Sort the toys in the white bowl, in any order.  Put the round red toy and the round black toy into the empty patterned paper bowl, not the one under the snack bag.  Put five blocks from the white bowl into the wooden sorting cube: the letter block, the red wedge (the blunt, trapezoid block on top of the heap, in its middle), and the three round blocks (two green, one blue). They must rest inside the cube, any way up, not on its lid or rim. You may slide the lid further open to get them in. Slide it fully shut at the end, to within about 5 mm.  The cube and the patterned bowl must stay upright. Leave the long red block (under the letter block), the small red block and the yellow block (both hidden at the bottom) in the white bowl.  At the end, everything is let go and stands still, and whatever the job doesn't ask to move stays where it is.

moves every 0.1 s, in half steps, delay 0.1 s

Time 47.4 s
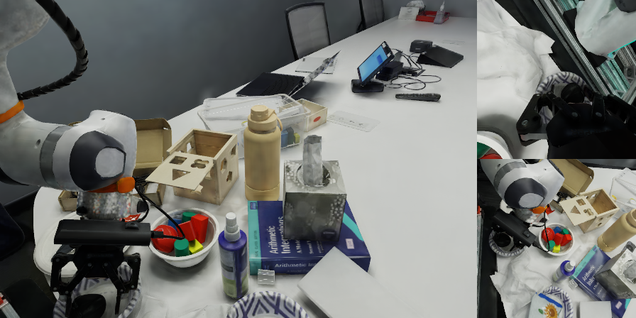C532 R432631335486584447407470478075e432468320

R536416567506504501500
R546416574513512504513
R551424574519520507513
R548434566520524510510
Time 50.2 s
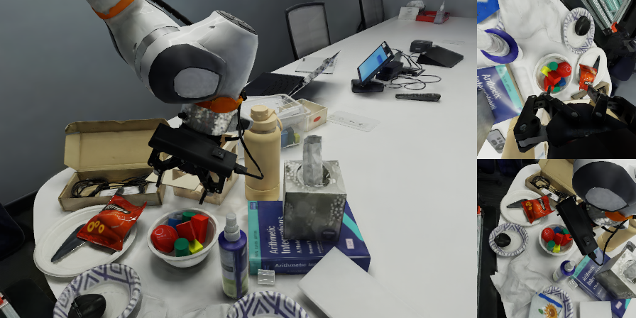C532 R467603380463593502409463517088e434465308

R500502513506500501500
R500502513506500501500
R499500511
R499500506
R500500504
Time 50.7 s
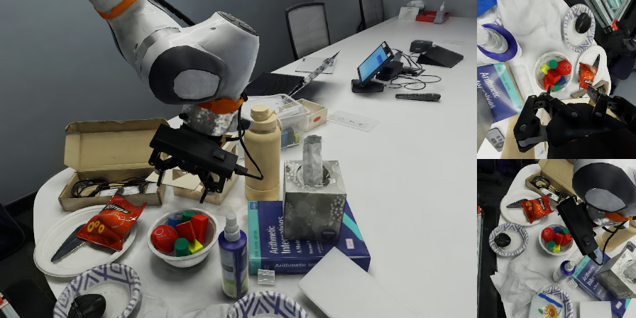C532 R467603381462592504409462516088e434465308

hold
hold
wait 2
R494508495493514496500
R488516492487526491500
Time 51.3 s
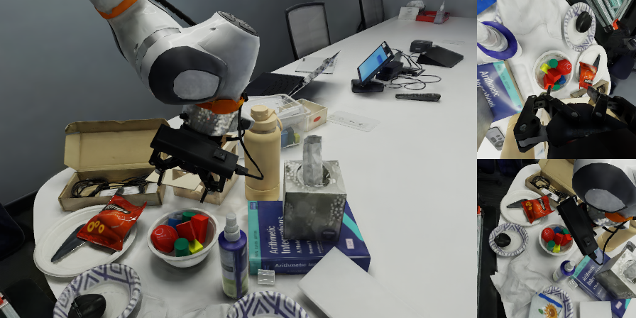C532 R467603382462593504409462517088e434465308

R482522487477538489500
R476524481473544487500
R478524478469544487500
R480522477468546489500
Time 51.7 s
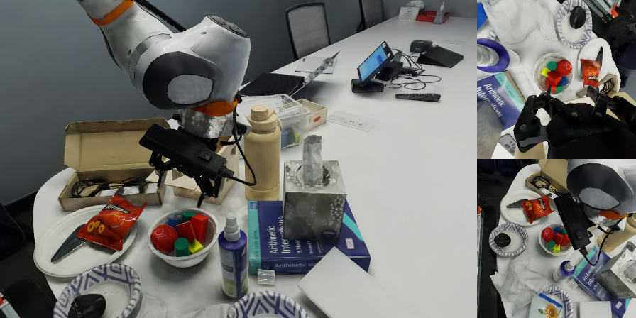C532 R465606381467594502413469538088e434465309

R483520476467546490500
R485520477467548490500
R485522477466546492500
R484522479465546494500
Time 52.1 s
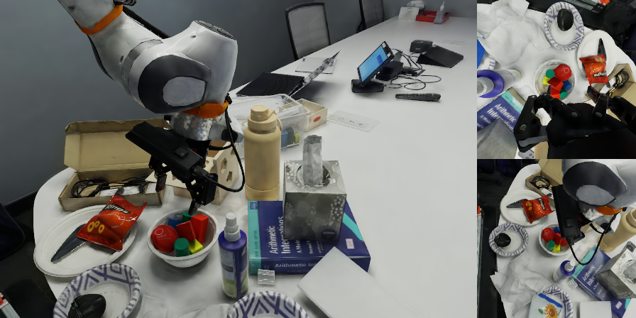C532 R464609379469595495424478561088e434465311

R484522479466546497500
R485522481464546500500
R484522483462546504500
R483524485463546506500
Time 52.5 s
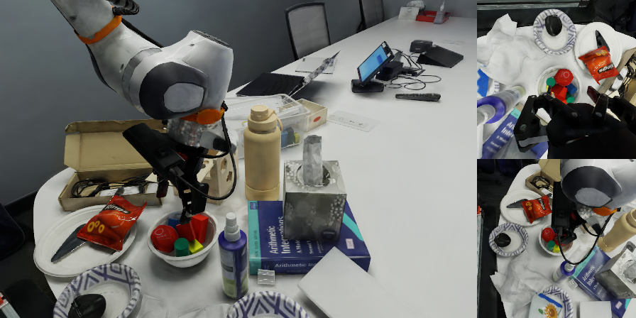C532 R461613377467594490441488580088e436467314

R481536484471532506500
R479542483479520503500
R480534486486510502500
R480532490491506500500
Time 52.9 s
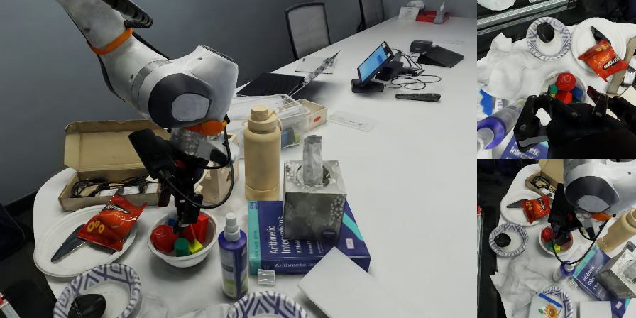C532 R459618375463592484451496587088e439469319

R482528496494504499500
R482524496
R482522496
R484516497
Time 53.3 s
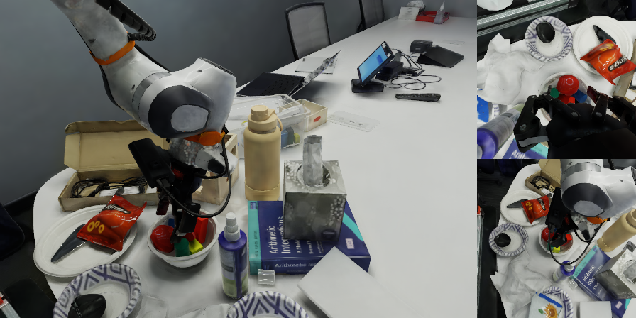C532 R458622375463591483451497587088e440470322

R485514495
R484514492
R483516489
R481516488
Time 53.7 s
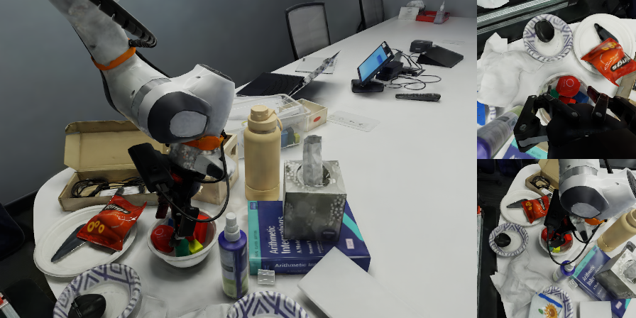C532 R457625375463591483452497588088e441471324

R484512488
R485506490
R487502491
R488502492
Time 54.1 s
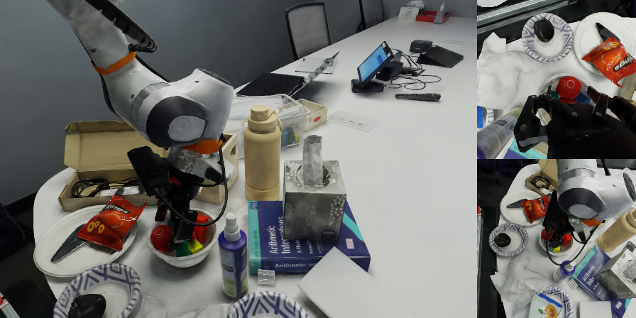C532 R457626374463591482452497588088e441471324

R488502492
R488502492
R488502492
R488500492
R490500493500502500460
R490500493500502500460
R490502493500502500460
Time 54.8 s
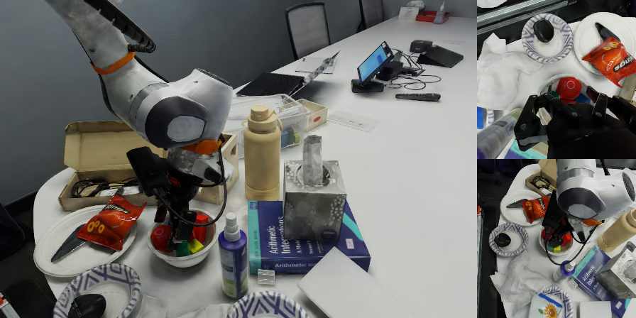C532 R457625374463592483453497588076e441471324

R487508491498500499460
R487512491497500501460
R489518486496500500460
R493518483496500500460
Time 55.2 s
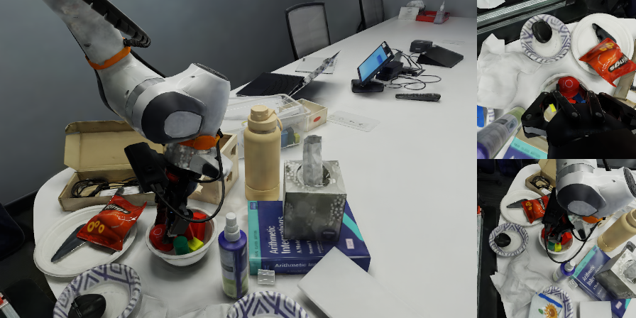C532 R456624375464592484453496588052e440470322

R493518483496500500460
R493516483496500500460
R493516483
R493516483
R493516483
R493516483
R493516483
R493516483
R493516483
R493516483
R493516483
R493516483
R493516483
R493516483
R495492493
R496468503
R490442502
R482414500
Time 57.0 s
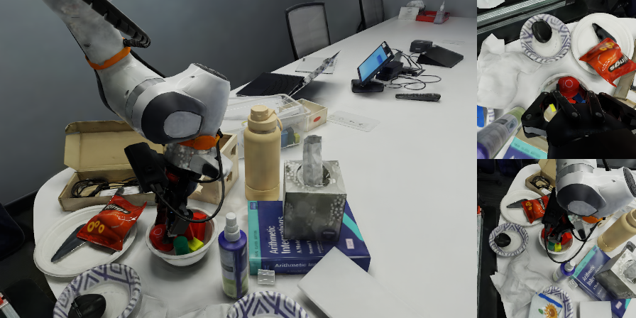C532 R456623376464592485453496588052e439469321

R466404479491486496490
R453406459489472490490
R445430440486460484490
R443454425485454481490
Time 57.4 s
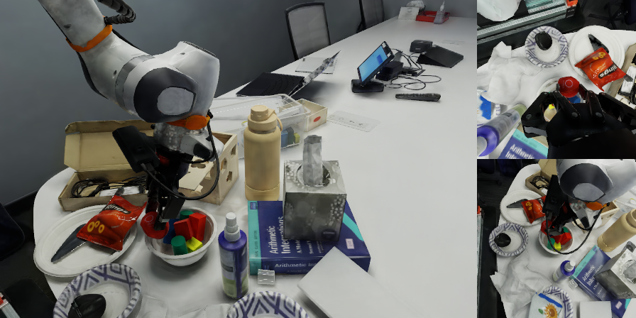C532 R451613375468592479444500583052e434467315

R448474421486456482490
R458484426488462483490
R470486434490468484490
R486486451494478486490
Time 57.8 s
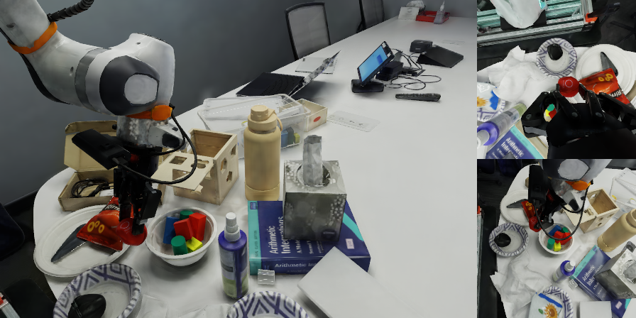C532 R442612366480593468428508569052e428464309

R493486461495484488490
R496486467496488489490
R497488470496488489490
R497488470498490490490
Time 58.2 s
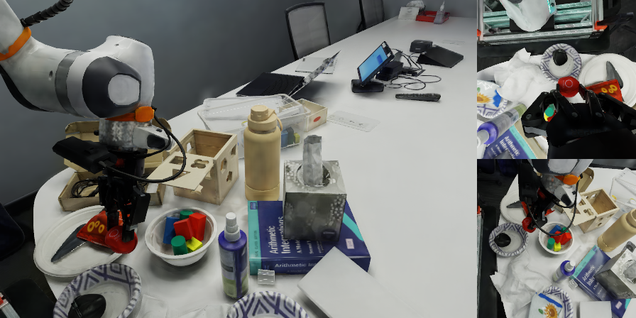C532 R439612362485592465423511563052e426464306

R498488472498490490490
R497488474499490488490
R499488475499490488490
R503488481501494489490
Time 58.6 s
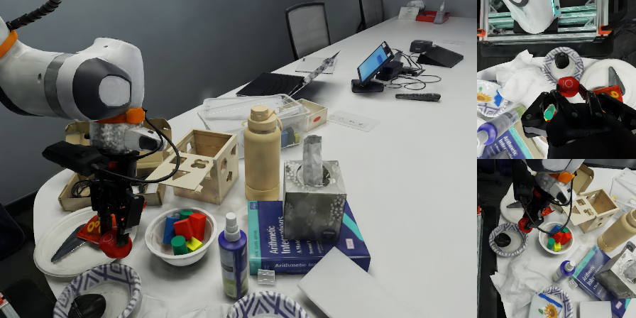C532 R438612360487592464421513560052e425463305

R505488485500496491490
R510488489502498492490
R512488490501498494490
R511490492499498493490
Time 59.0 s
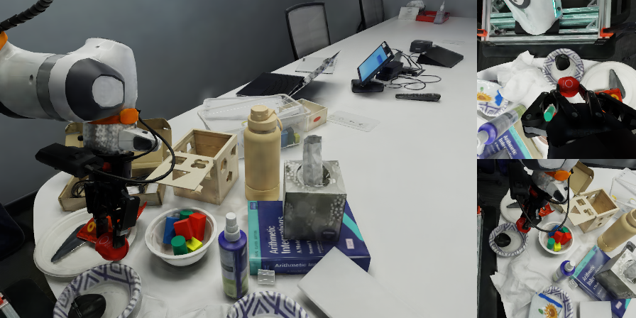C532 R437612359489592464420513558052e424463303

R511490492499498493490
R510490494501500494490
R505492494
R503494495
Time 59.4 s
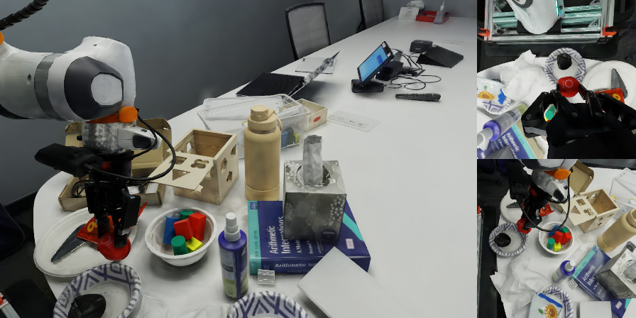C532 R438611358492593464420515558052e423463302

R502496496
hold
hold
hold
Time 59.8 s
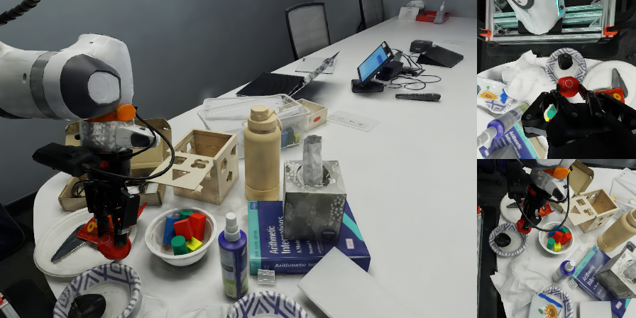C532 R438610358492593465420516558052e423463301

hold
R494514499
R487524498
R486542493498498499490
R486556493
R489564490
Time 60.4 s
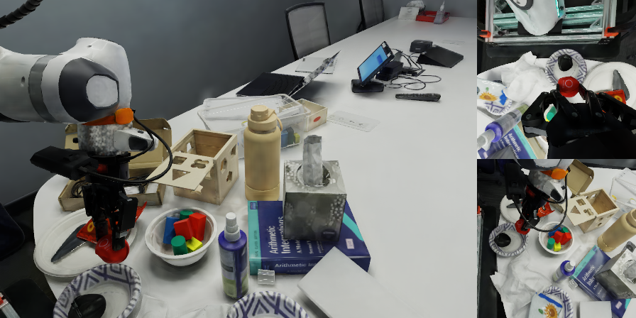C532 R437613356493593464420517557052e423463302

R492564489
R495554493
R496546496
R496540498
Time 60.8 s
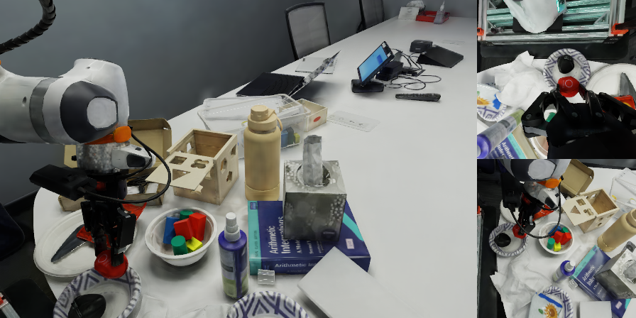C532 R436620354493593463420517557052e425464308

R498536499
R500532500
R499530497
R500530496
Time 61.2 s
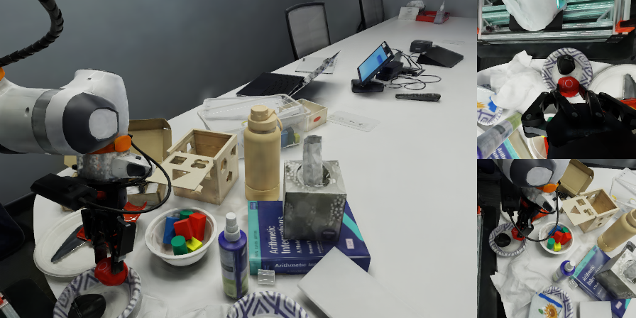C532 R435623353493593463420517557052e427465311

R501530494
R502524496
R503518499
R503514504
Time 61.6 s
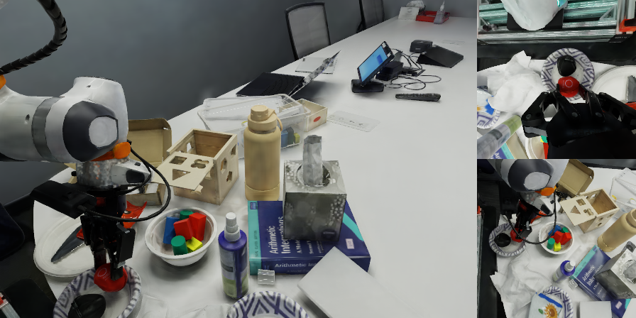C532 R435626352493593463419517557052e427465313

R504512504
R504512504
R504512504504500502514
R503510504502500501513
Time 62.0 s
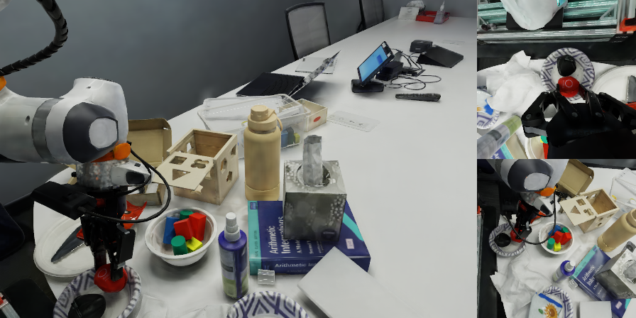C532 R435626352494593464419517557051e427465313

R504508502502500501513
R504504500502500501507
R504502500
hold
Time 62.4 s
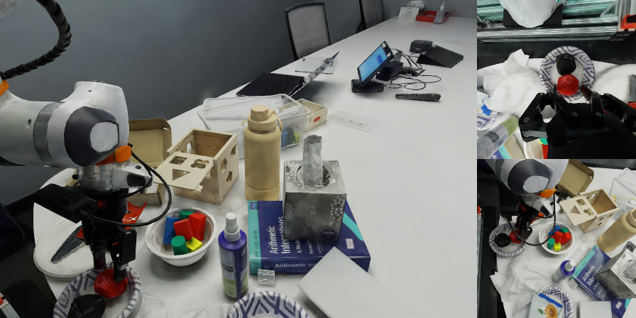C532 R435627352493593464420516557064e428466314

hold
hold
hold
hold
hold
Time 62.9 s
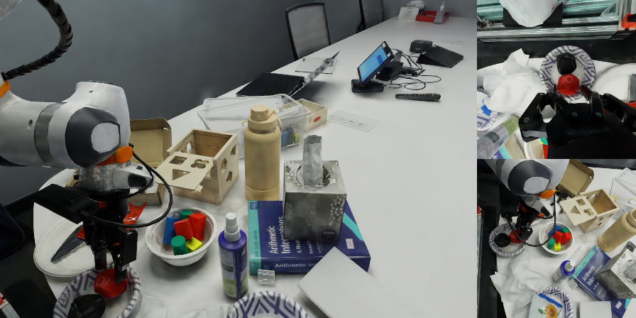C532 R435627352493593464420516557064e428466314

hold
hold
hold
hold
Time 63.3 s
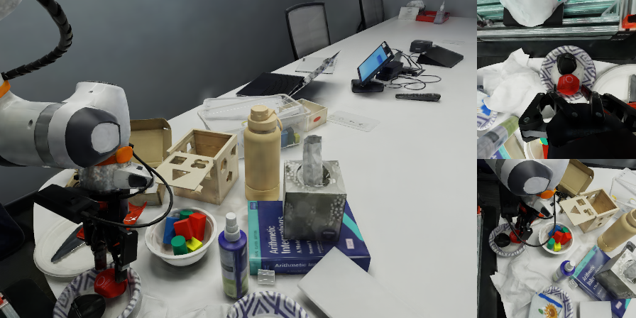C532 R436627352493593464419516557064e428465314

R509480513500496500500
R520464528500494500500
R540452546503480499490
R556446559504468497490
R546456547501472498493
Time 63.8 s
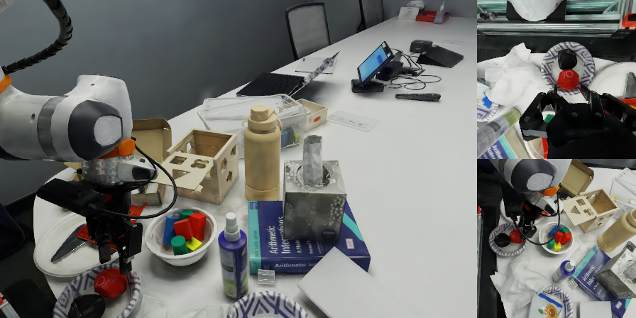C532 R440624357496594467415514551054e428465312

R547462545503466499500
R548468544503460499500
R554468549503454499500
R556468554504450500500
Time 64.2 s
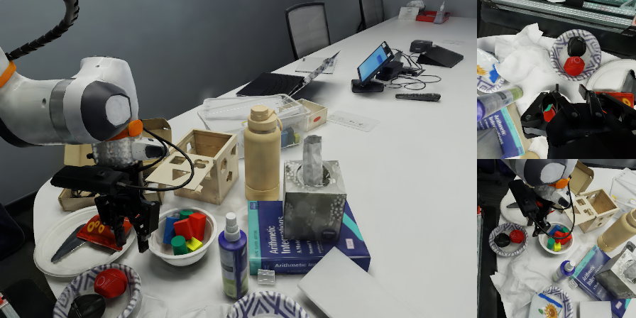C532 R447620364503596471407513534054e428465311

R557468557504450500500
R558468560506448501500
R555470560506452501500
R549474555506458501500
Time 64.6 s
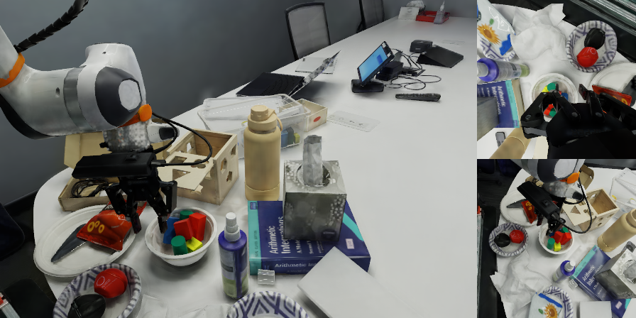C532 R455616372510597476401512509054e428465310

R541478549504466500500
R530484539504474502500
R523488534502480501500
R520490532502484501500
